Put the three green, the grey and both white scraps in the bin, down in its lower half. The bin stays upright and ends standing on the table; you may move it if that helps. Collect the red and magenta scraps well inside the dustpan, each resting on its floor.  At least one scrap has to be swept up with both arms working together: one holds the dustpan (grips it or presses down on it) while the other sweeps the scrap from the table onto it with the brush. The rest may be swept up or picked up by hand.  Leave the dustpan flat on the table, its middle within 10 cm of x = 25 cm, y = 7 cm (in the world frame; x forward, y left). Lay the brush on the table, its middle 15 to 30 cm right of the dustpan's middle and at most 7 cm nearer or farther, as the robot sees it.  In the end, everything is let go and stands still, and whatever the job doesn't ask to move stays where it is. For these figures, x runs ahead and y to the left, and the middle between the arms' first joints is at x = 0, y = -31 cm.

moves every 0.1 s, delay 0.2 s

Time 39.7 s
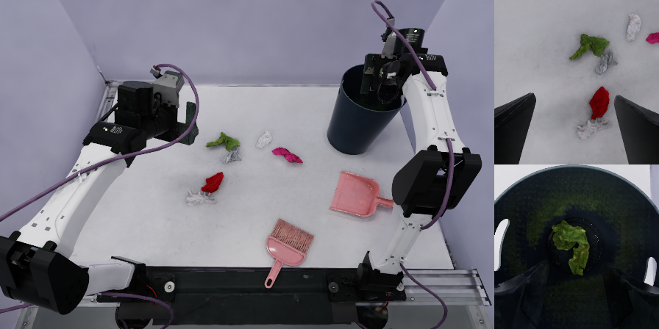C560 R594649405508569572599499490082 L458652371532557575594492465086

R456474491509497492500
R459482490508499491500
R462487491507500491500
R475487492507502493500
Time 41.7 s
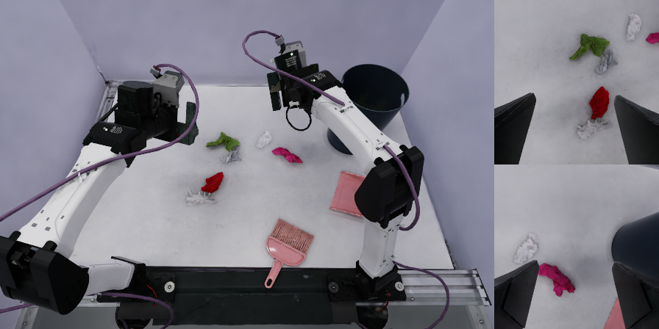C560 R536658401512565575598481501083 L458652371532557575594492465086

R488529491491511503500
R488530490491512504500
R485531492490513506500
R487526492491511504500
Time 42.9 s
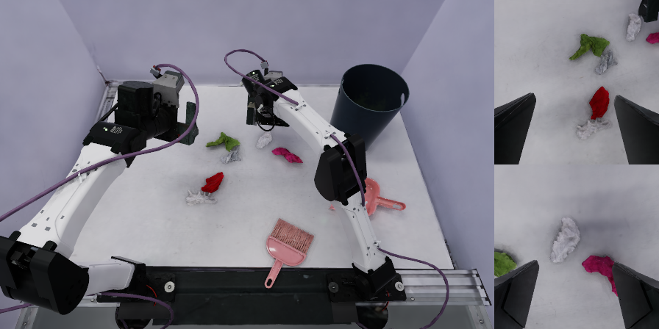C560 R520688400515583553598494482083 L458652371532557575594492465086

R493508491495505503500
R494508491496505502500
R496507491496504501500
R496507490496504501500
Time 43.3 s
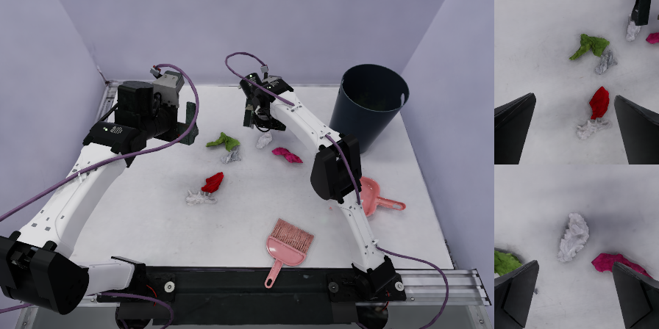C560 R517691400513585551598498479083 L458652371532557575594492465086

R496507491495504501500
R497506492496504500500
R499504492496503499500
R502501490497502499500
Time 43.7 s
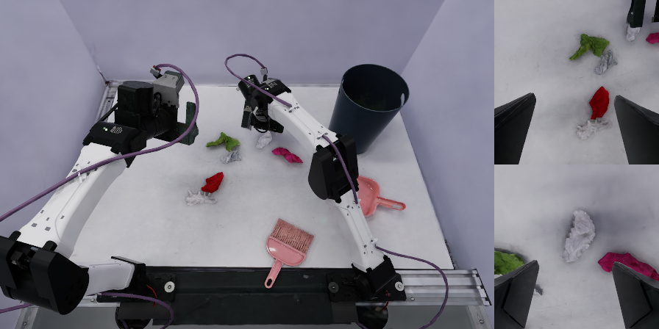C560 R516693400512586549597500477083 L458652371532557575594492465086

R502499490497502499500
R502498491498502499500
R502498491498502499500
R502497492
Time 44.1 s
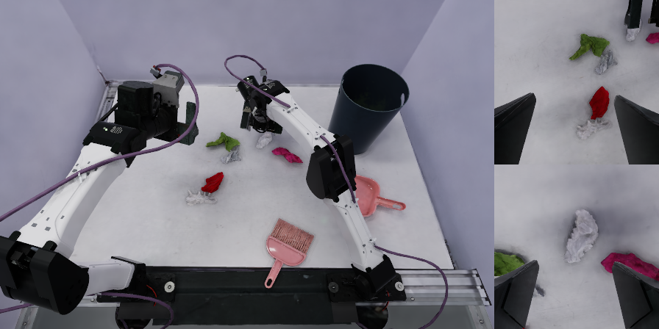C560 R515694400512587548597500476083 L458652371532557575594492465086

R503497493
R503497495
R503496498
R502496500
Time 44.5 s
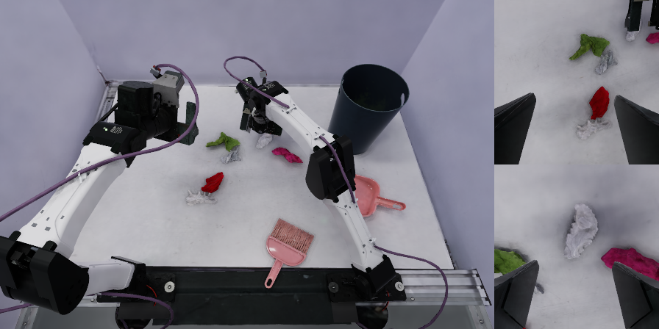C560 R515695398513588546597499475083 L458652371532557575594492465086

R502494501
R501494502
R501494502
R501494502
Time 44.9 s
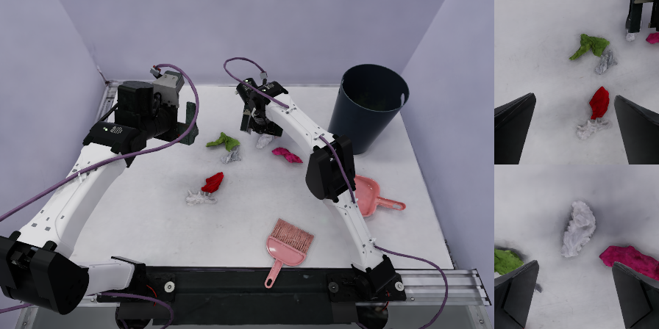C560 R516695397514588545597498475083 L458652371532557575594492465086

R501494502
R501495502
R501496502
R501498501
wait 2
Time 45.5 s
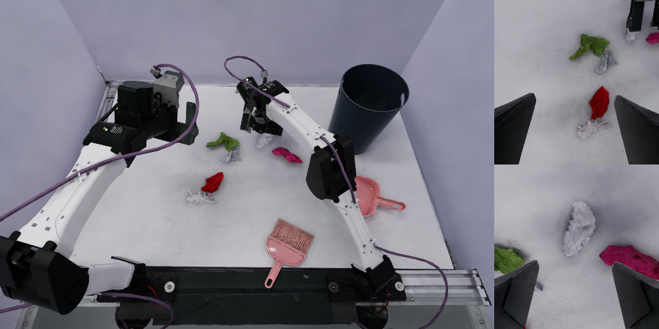C560 R516694398513588546597499475083 L458652371532557575594492465086

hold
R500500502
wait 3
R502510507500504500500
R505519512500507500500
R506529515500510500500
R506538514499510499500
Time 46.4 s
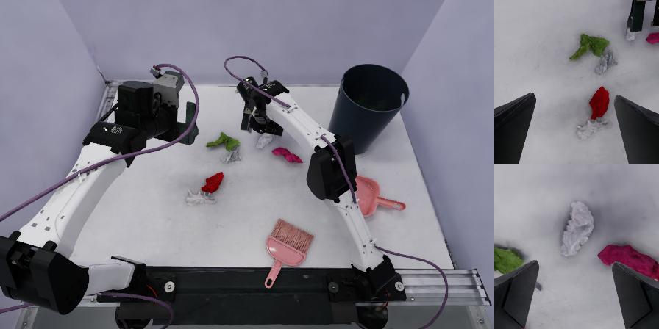C560 R516693398514587546596499474083 L458652371532557575594492465086

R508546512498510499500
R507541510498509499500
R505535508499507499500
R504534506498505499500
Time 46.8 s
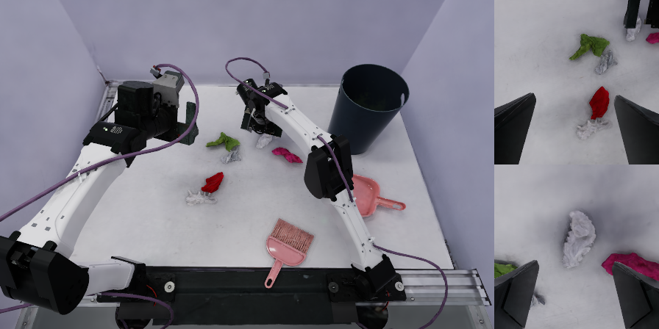C560 R517699401517587546594499467083 L458652371532557575594492465086

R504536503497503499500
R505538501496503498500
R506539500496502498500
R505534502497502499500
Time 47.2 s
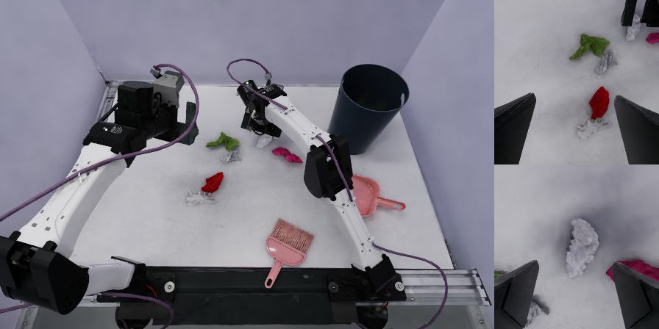C560 R517702402517587547594500465083 L458652371532557575594492465086

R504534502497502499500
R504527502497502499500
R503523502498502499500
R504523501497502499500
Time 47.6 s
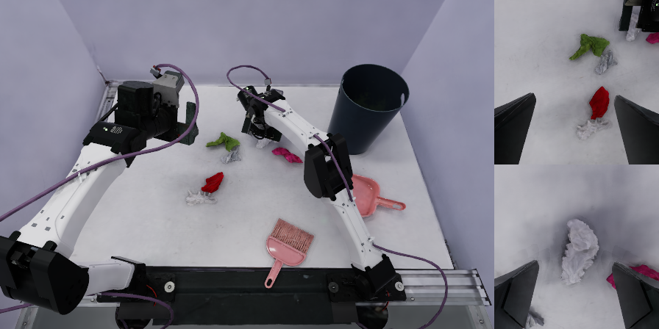C560 R517705402518587547594500465083 L458652371532557575594492465086

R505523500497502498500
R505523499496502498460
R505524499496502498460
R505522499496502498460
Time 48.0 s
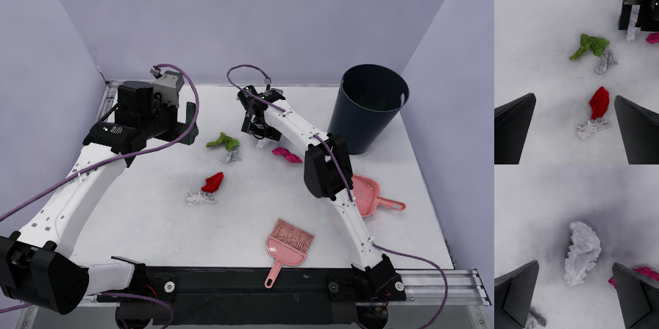C560 R517705402517586547594500465072 L458652371532557575594492465086

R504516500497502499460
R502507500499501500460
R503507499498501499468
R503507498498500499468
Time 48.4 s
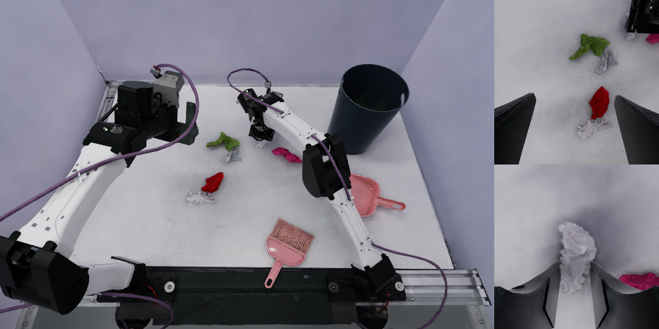C560 R517709403519587546593499463032 L458652371532557575594492465086

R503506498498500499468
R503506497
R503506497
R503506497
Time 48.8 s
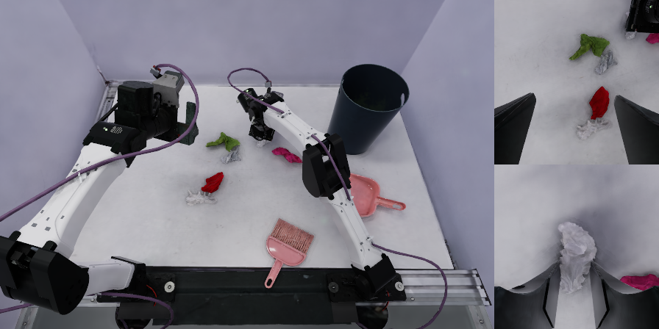C560 R517709403519587546593500463032 L458652371532557575594492465086

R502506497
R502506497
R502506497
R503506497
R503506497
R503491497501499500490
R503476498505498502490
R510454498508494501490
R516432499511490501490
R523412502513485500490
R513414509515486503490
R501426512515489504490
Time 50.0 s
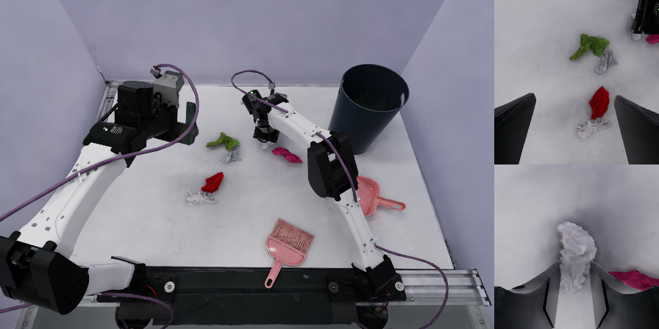C560 R524706400520587546594496467032 L458652371532557575594492465086

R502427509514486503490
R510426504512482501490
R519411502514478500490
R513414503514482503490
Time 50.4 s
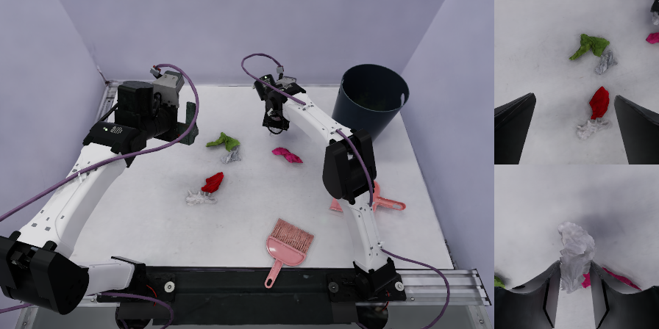C560 R528692403516583553597497475032 L458652371532557575594492465086

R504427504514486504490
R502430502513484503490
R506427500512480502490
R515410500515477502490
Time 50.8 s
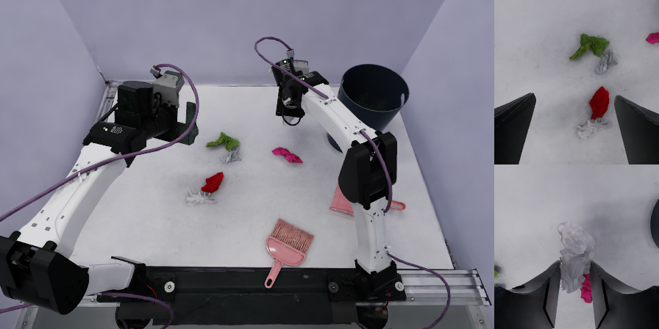C560 R536677404512579560599498484032 L458652371532557575594492465086

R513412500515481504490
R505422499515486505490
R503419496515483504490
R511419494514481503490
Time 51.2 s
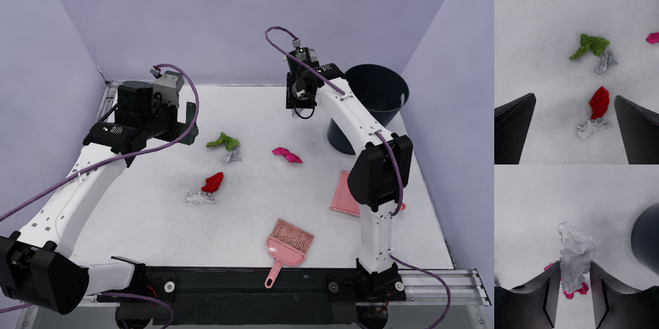C560 R544665406505575565600498495032 L458652371532557575594492465086

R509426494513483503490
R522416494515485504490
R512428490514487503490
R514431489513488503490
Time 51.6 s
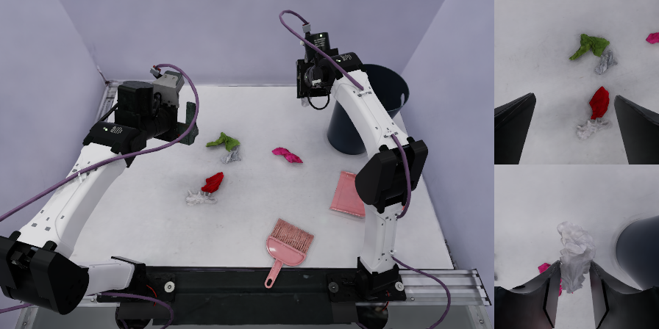C560 R549655407499573568600498504032 L458652371532557575594492465086

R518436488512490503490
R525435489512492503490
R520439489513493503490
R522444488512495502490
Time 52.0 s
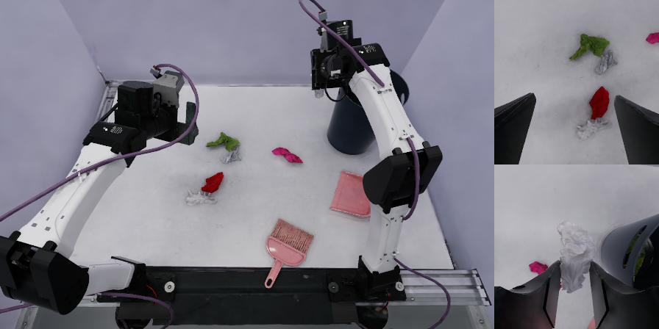C560 R558648408496571570600499508032 L458652371532557575594492465086

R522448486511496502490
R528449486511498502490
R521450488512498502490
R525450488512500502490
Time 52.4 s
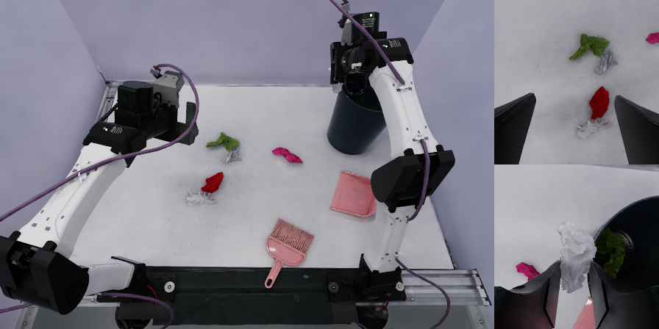C560 R569644408499571571600498504032 L458652371532557575594492465086

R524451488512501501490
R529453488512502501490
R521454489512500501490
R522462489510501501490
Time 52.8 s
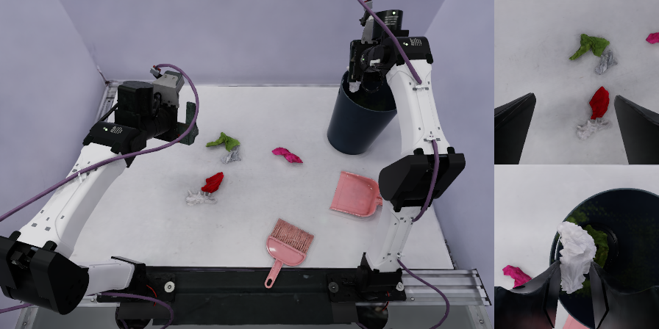C560 R581643407505571571600498495032 L458652371532557575594492465086

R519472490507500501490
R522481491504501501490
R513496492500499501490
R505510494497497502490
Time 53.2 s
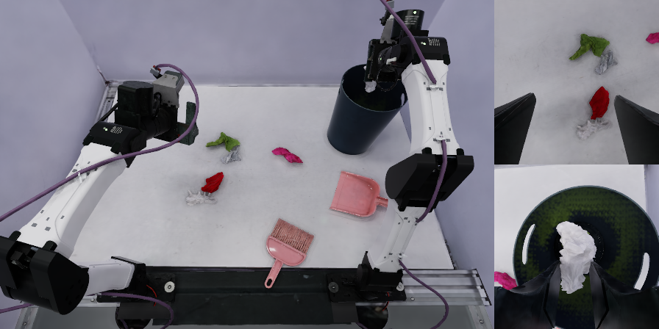C560 R592643406510571570599498487032 L458652371532557575594492465086

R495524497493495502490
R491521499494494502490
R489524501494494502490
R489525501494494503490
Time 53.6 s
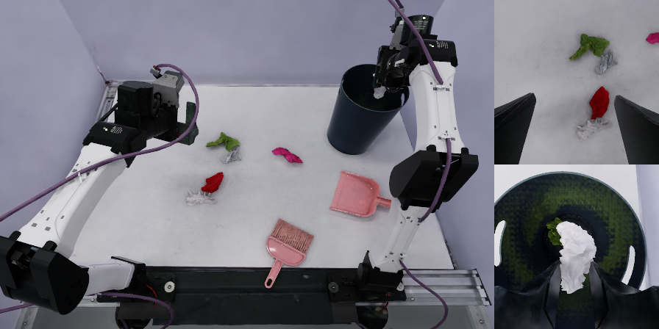C560 R597651405512577563599498483032 L458652371532557575594492465086

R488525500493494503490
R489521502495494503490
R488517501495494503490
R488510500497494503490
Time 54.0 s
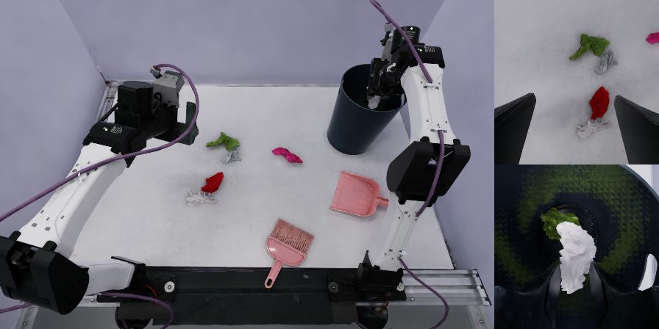C560 R597663405511583554599497484031 L458652371532557575594492465086

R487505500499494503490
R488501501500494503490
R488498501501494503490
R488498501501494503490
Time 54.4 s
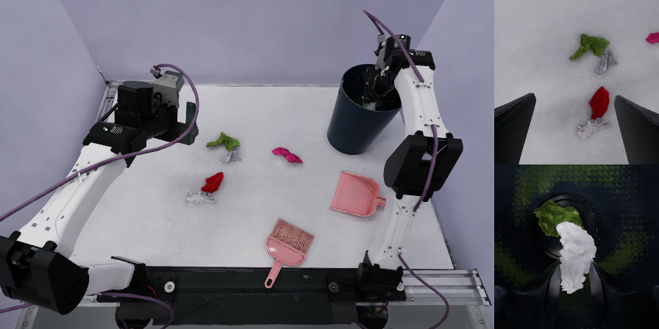C560 R597670405511587549599497484031 L458652371532557575594492465086

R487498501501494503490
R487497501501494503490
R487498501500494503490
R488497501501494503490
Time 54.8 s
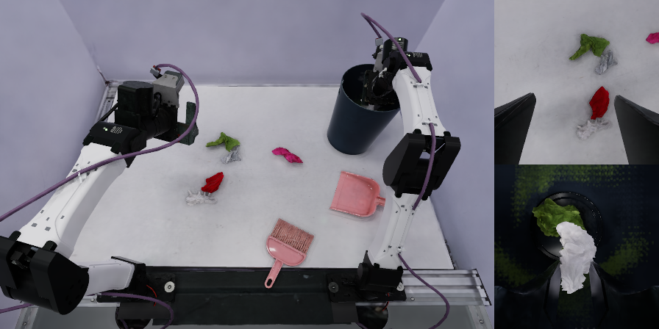C560 R597673405510588547599497484031 L458652371532557575594492465086

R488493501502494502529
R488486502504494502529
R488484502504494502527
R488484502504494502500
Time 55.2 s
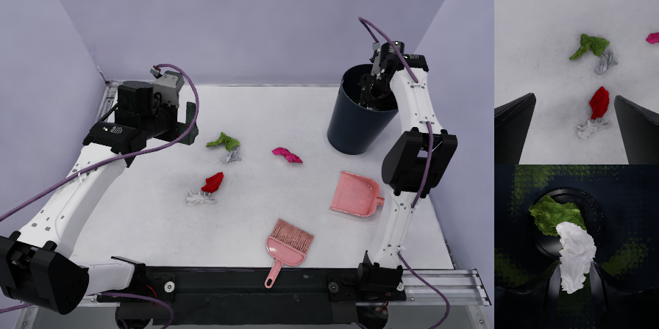C560 R597676405510589544599497484057 L458652371532557575594492465086

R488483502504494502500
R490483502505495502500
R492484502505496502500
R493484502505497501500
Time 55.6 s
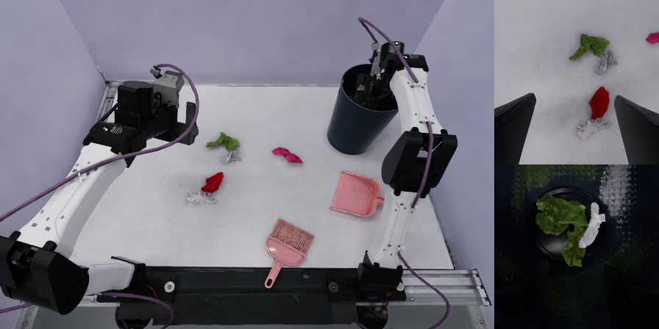C560 R597676405508590543599498486059 L458652371532557575594492465086

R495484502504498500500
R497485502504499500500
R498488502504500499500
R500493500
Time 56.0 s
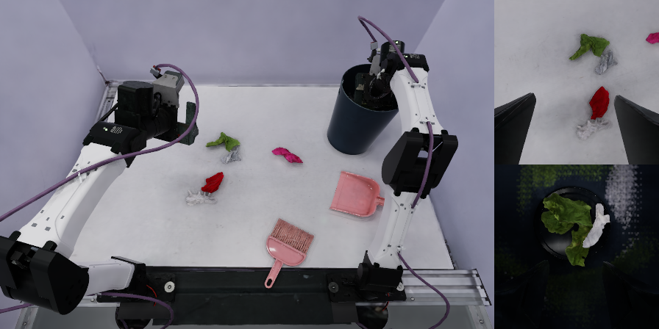C560 R595674405505589545599500489059 L458652371532557575594492465086

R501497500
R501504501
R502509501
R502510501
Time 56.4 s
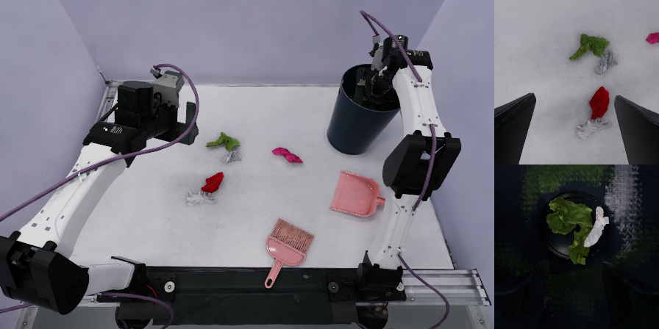C560 R594670405505587549599500490059 L458652371532557575594492465086

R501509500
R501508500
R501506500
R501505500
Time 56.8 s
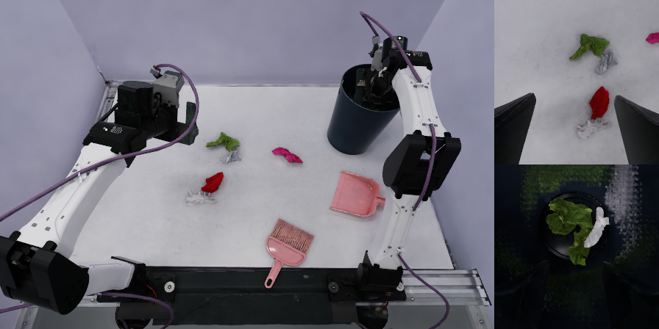C560 R594671405505587549599500490059 L458652371532557575594492465086

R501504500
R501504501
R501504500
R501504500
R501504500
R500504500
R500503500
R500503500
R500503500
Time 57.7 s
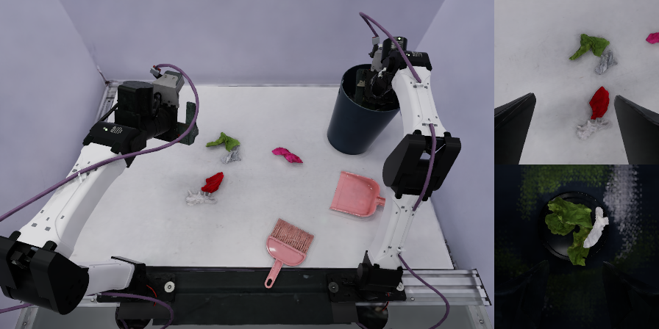C560 R595671405506587548599499489059 L458652371532557575594492465086

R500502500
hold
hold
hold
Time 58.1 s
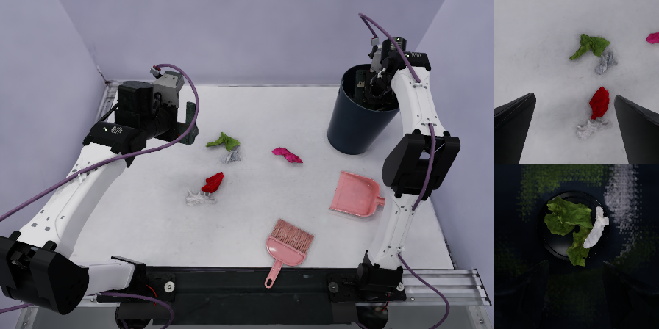C560 R595672405506588548599499489059 L458652371532557575594492465086

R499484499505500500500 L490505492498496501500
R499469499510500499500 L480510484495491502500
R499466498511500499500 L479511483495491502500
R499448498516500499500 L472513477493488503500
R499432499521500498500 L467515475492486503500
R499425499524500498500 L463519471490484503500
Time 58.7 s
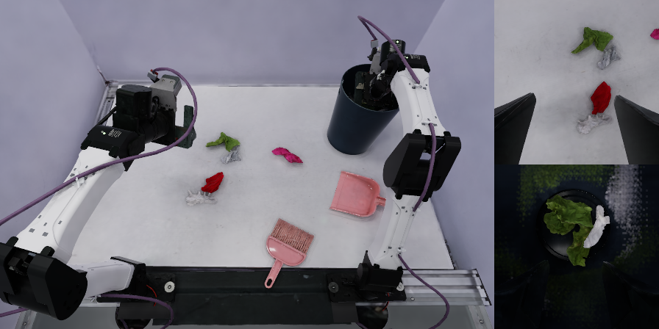C560 R595671404506587549599499489059 L455654368528560575595492470086

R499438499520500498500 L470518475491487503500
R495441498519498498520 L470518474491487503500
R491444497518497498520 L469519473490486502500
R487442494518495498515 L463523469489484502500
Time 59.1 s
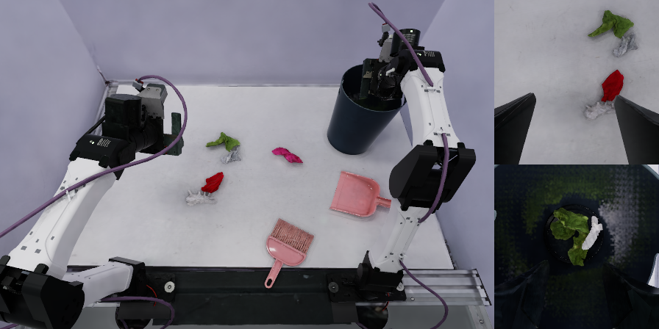C560 R594655404508577564599499489065 L447657362518565574598493482086

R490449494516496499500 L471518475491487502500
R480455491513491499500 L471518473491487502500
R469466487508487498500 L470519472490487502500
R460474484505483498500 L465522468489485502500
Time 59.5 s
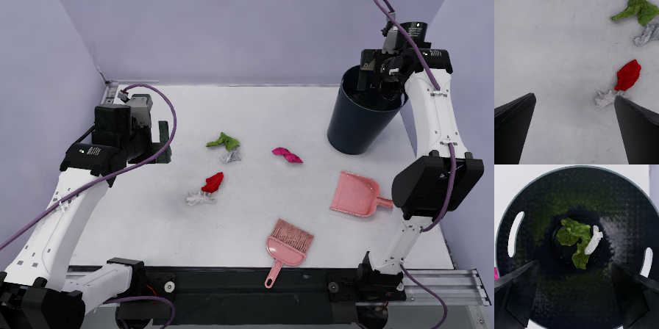C560 R592646403507570571600499491079 L438660356508570571600494495086

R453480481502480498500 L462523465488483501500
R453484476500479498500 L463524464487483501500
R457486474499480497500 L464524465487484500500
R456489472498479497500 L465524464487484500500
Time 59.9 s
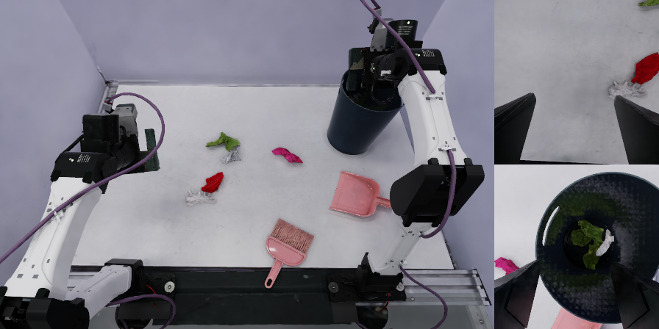C560 R579643401497569572600497506079 L428665348497575566599494510086

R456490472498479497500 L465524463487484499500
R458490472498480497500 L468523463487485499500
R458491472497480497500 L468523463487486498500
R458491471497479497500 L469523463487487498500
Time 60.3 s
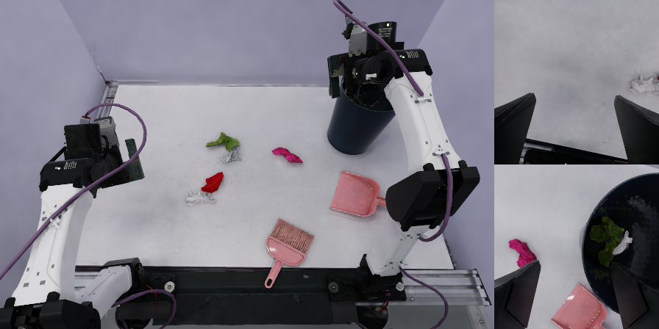C560 R565644396487572568597495524079 L416670340486581557595496529086

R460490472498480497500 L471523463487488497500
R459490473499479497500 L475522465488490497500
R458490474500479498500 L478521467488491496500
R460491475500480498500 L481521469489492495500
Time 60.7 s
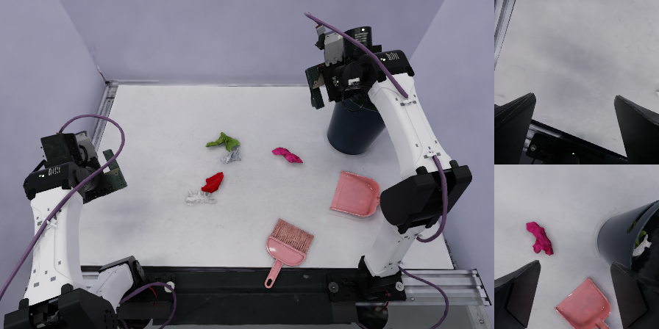C560 R552647390479577560591493541079 L404675331478586547589498546086

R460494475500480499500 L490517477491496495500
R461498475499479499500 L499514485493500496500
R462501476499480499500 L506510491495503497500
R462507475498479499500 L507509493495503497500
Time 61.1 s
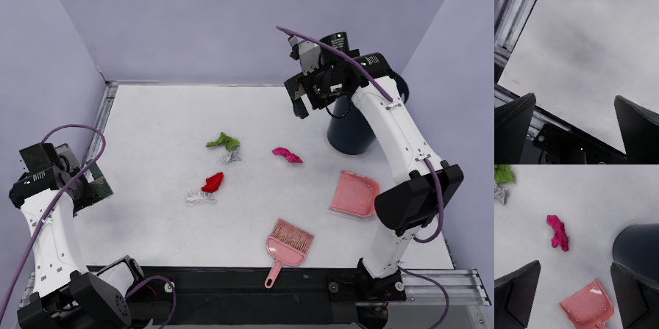C560 R539648385470578555582491557079 L397678325475588539583499555086

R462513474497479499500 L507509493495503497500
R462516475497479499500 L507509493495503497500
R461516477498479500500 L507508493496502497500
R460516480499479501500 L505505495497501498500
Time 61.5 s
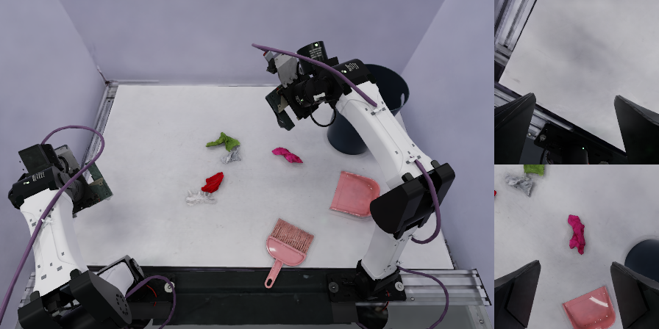C560 R528652377464581546570491571079 L398678325476589538584500554086

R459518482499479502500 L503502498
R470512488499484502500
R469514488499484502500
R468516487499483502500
